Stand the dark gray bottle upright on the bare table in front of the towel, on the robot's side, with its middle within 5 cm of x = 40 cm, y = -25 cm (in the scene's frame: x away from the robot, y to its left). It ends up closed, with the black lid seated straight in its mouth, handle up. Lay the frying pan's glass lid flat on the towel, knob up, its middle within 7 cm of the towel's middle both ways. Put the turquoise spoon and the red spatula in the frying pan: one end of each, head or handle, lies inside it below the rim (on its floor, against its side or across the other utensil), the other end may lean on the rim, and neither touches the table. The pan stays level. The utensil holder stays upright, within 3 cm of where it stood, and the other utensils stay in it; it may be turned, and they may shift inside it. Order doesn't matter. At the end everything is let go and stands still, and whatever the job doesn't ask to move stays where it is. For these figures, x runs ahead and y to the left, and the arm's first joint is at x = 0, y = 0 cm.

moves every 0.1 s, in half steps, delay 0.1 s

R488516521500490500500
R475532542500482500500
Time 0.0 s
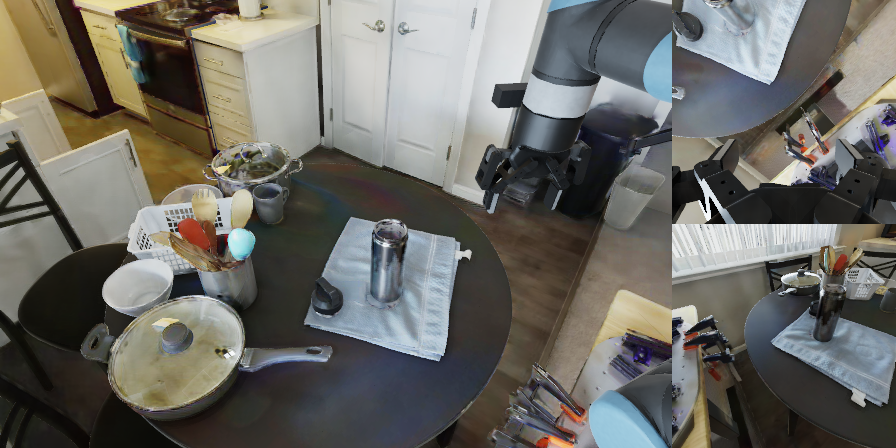C540 R570595370499600499600501509085

R452560581500466500500
R433582610500452500500
R420602635500442500500
R410614651501434498500
R405622659503432499500
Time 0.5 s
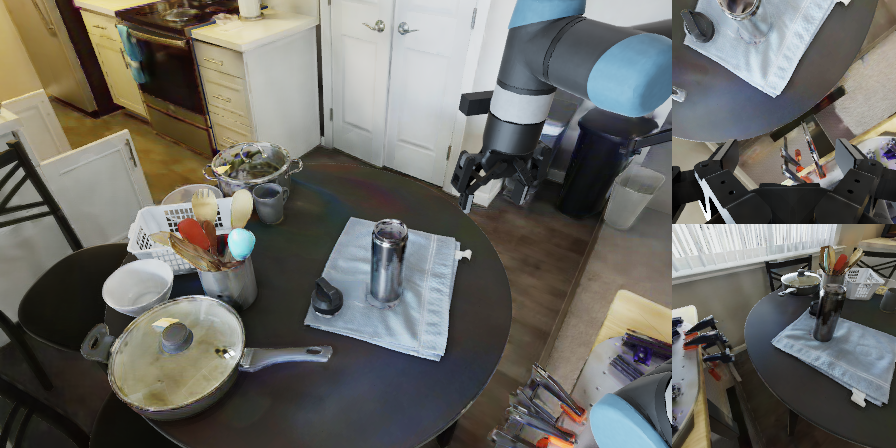C540 R563603383499600499596501527085

R402626663503430499500
R401628664502430501500
R401630664500432500500
R410626651500446500500
R418624636500460500500
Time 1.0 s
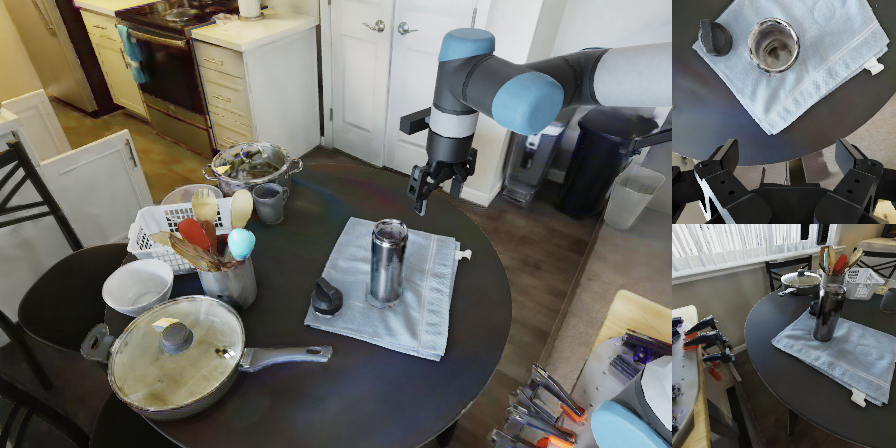C540 R548621407500600500581500559085

R435602604500476500500
R451582578500486500500
R470554549500494500500
R482534527
R491520514
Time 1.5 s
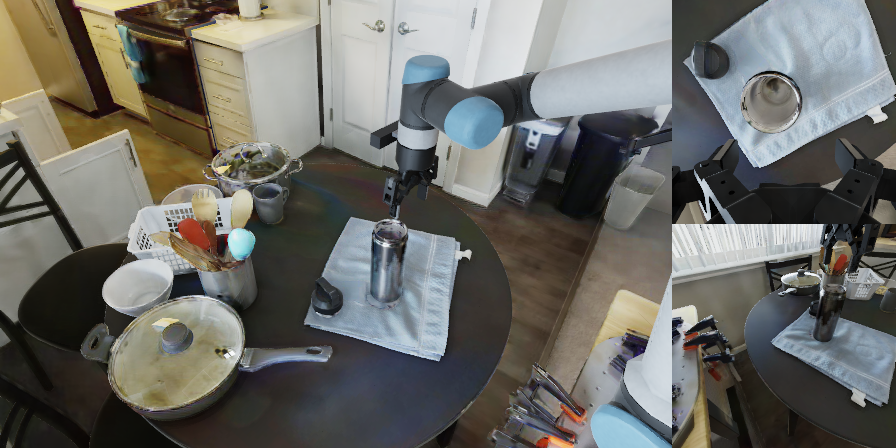C540 R539635423500600500572500569085

R496512505
R497506501
R498504499
hold
hold
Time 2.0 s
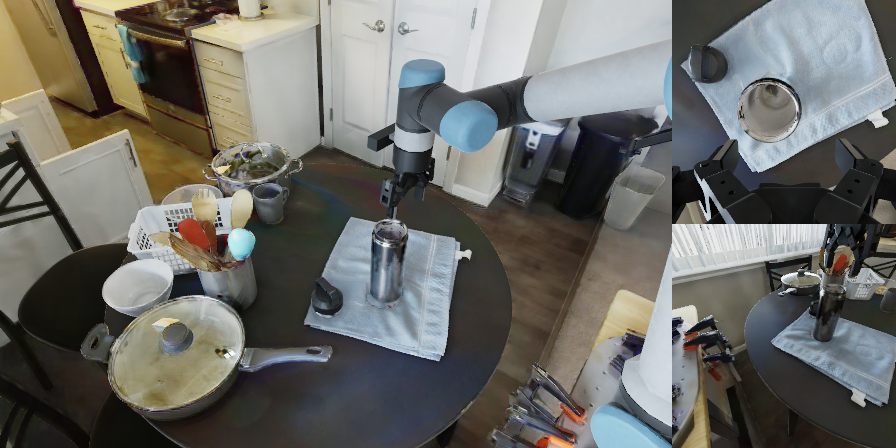C540 R538637424500600500572500569085

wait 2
R484512498
R466526499
R458542500
R453552500
R464560500
R475564500
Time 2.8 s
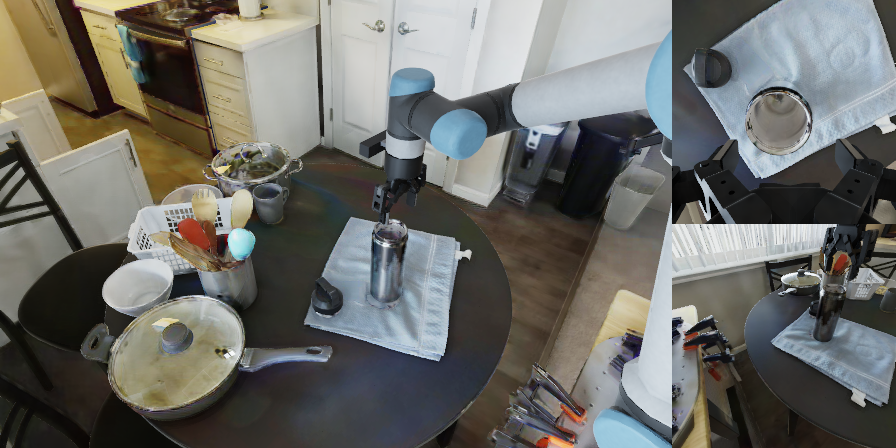C540 R533642424500600500572500570085

R485564501
R494562500
R498554499
R501546498
R501534498
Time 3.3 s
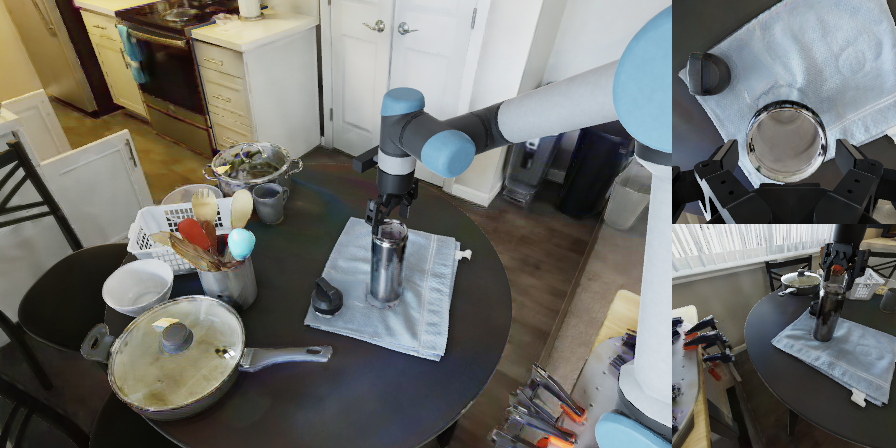C540 R531650424500600500572500570085

R501526498
R501516498
R503510497
R503506497498500499491
R503504497498500499491
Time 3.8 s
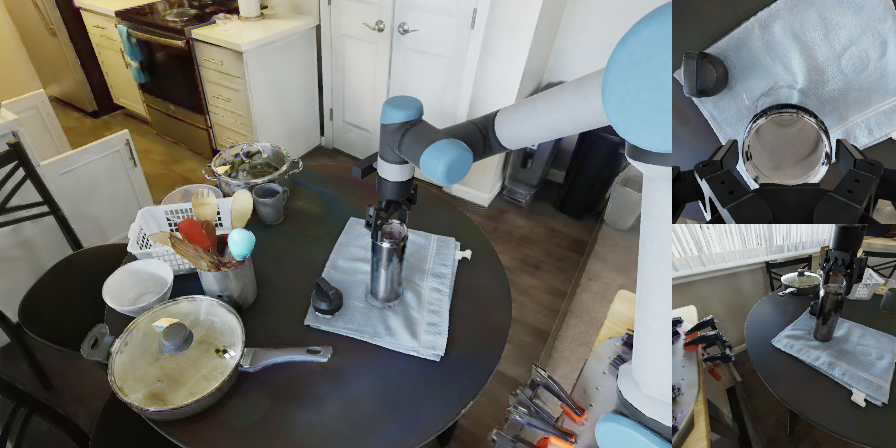C540 R531653424500600500572500570085

R503502499498500499485
R503500499500500500485
R503498499500500500460
R500498500500500500460
R500498500500500500460
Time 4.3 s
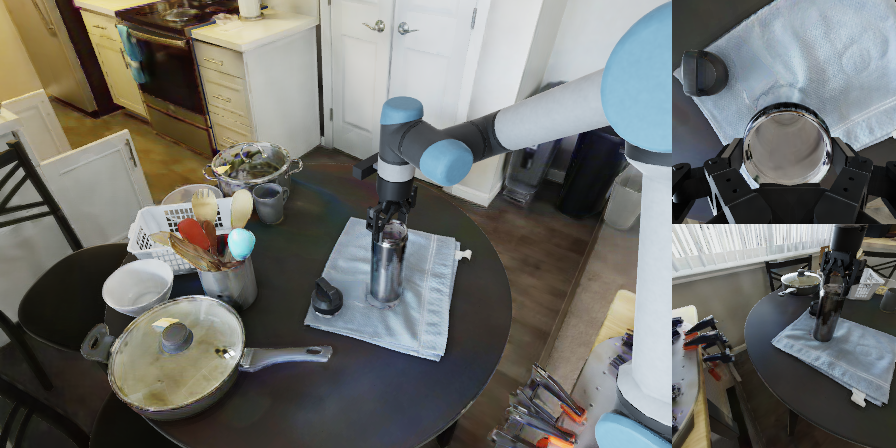C540 R531653424500600500572500570075

R500498500500500500460
R500498500500500500460
hold
R508468501
R516440502
R569436508
R617438516
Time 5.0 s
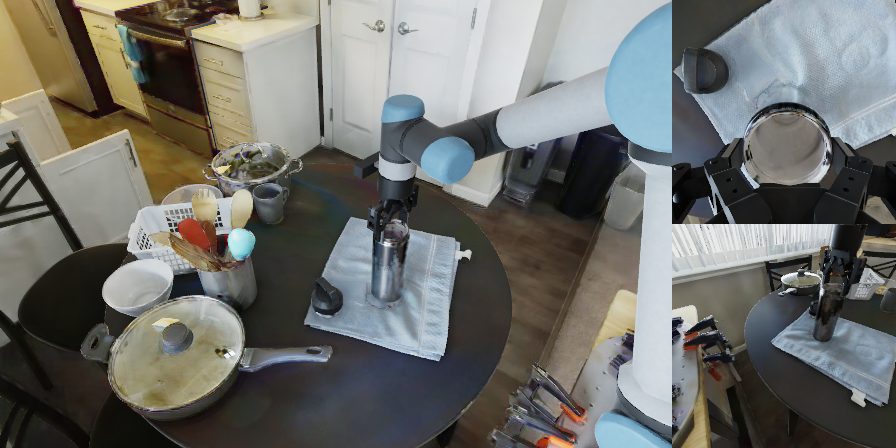C540 R532652424500600499572501570074

R664454522
R697470525
R716480526
R724486526
R728488526
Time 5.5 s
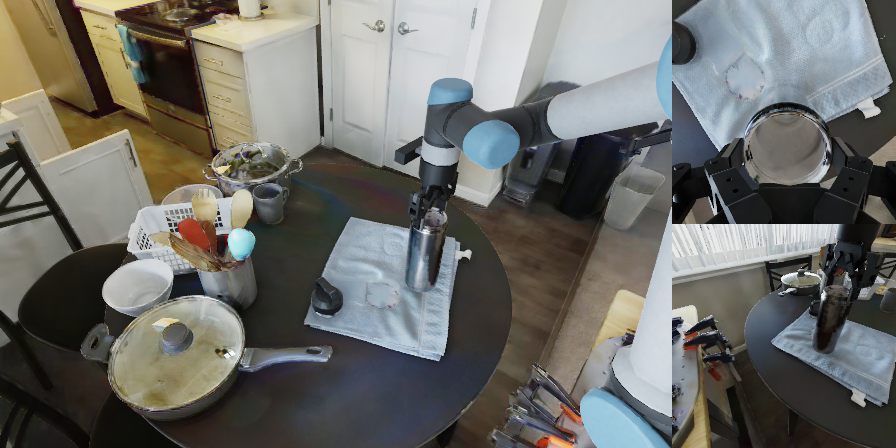C540 R556646427500600499572501570074

R728490526
R708502523
R687514522
R636530517
R593542512
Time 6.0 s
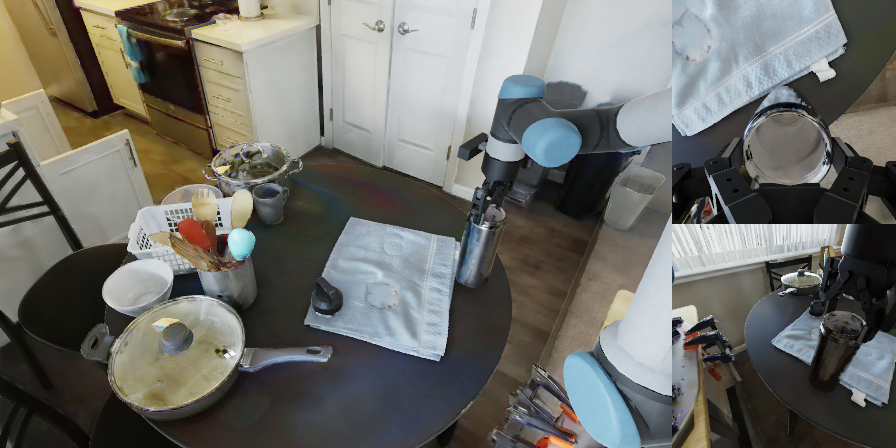C540 R589647430500600499572501569074

R556542509
R531538507
R518530504
R509522503
R505512504
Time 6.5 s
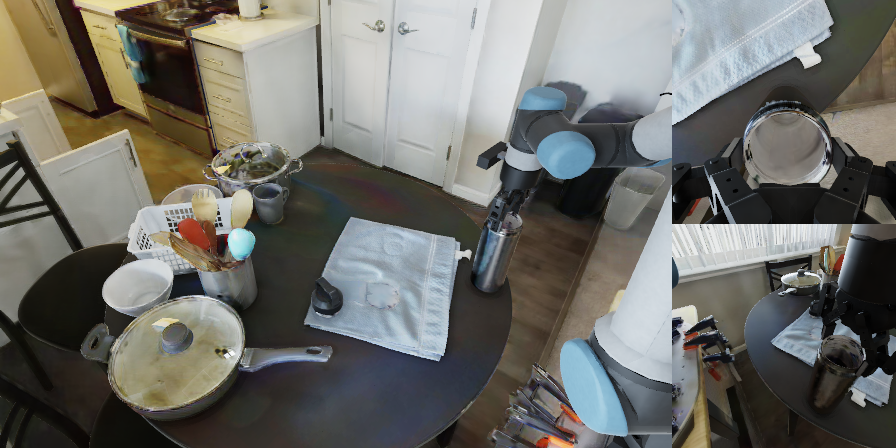C540 R598653431500600499572501569074

R503506503
R503502503503500499514
R501498503503500499510
R501498503501500498510
R501498503501500498510
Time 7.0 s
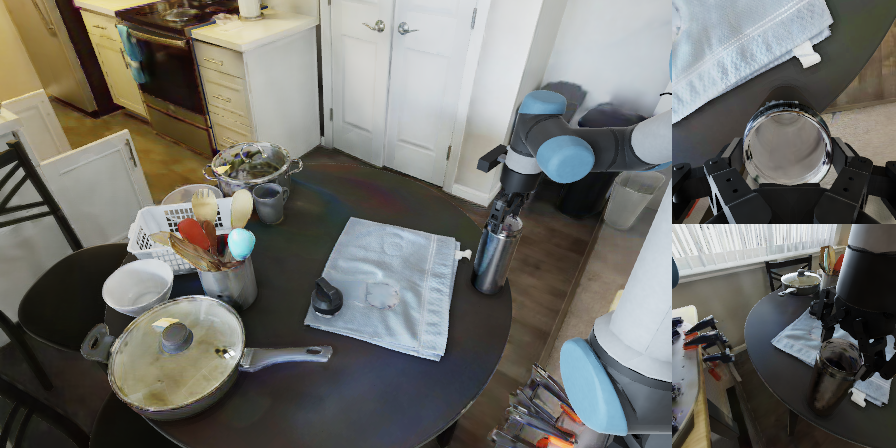C540 R598654431500600500572501570075

R501498503501500498510
hold
R499496502
R499496502
hold
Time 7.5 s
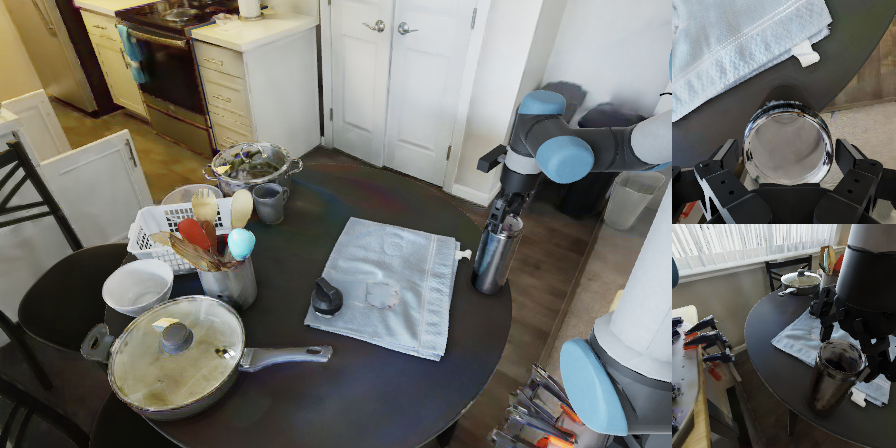C540 R598654431501600500572500570084

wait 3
R500470500
R500442500
R472416494
R443400488
R391422478
R348448469
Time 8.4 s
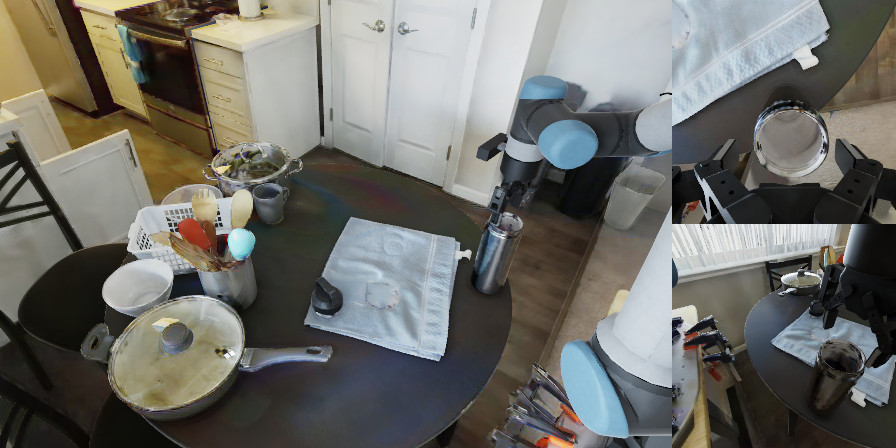C540 R595646431501600500572500570084

R316476462
R296494459
R286508456
R281518454
R281532454499500502495
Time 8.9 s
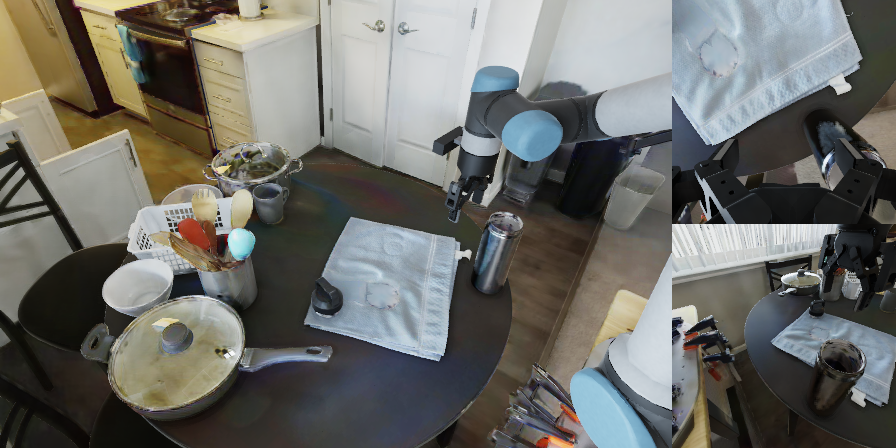C540 R569641426501600500572499570084

R281542452499500502495
R285558453499500502489
R287568454500500500489
R289578455500500500486
R291584456500500500488
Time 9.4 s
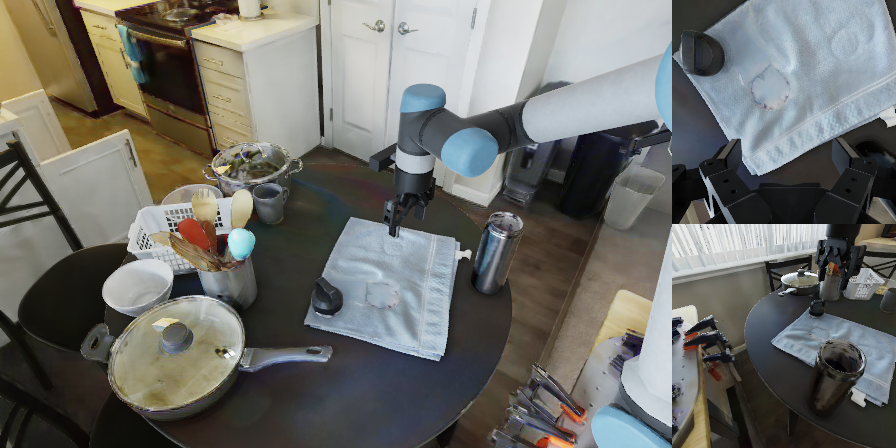C540 R536647420500600500572500570077

R293588456500500500485
R293592456500500500487
R319600461498500499489
R344606466498500499491
R394598477498500499495
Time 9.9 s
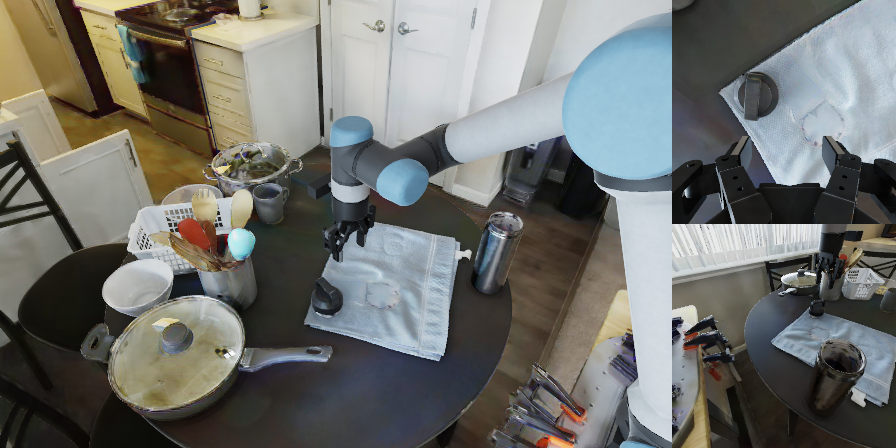C540 R506659413500600500572500570062

R433588485
R465564492
R482542496
R492526497
R496516499
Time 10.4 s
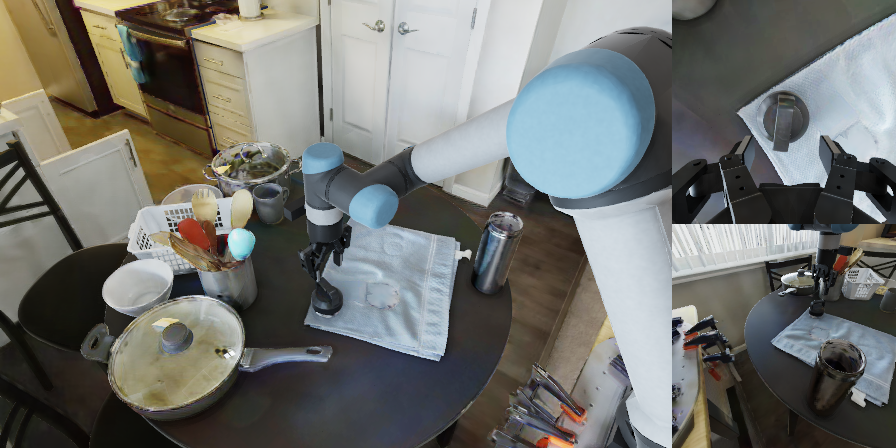C540 R495670411500600500572500570058

R498510499
R500508500
R500506500
R501504498
hold
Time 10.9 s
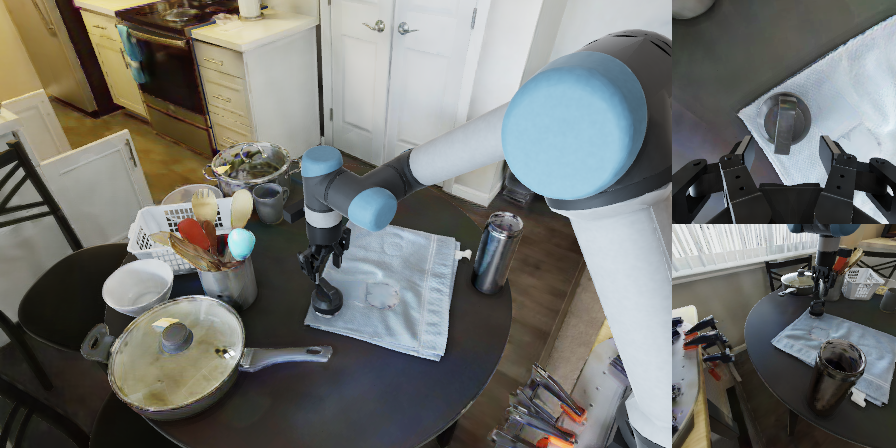C540 R495672411500600500572500569058

hold
hold
hold
R499526497500516500482
R498552495500532500482
R498566495502530501482
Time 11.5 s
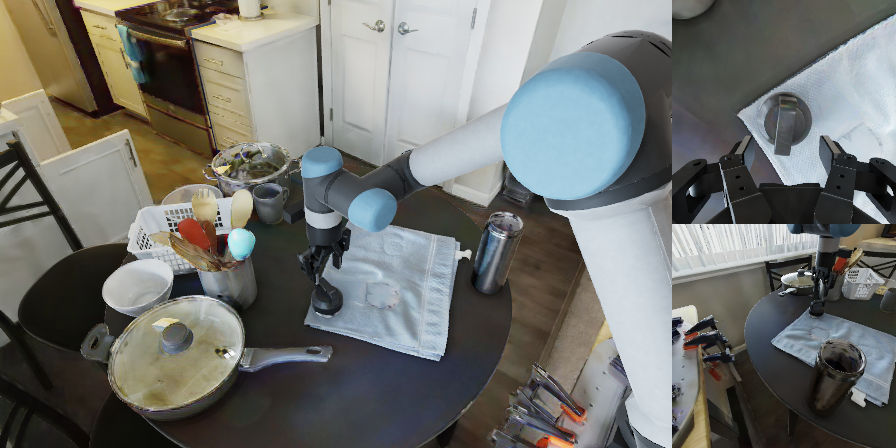C540 R495673411500600500574500567058

R499574497500524500490
R499566497500516500492
R501554498500508500500
R501540498
R501530498
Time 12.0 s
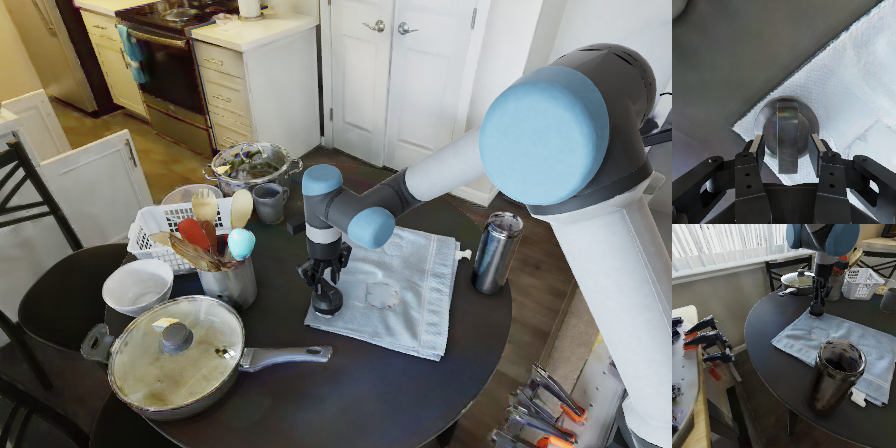C540 R494682411500600500581500559040

R501520498
R500512500
R500506500500500500460
R500502500500500500460
R500500500500500500460
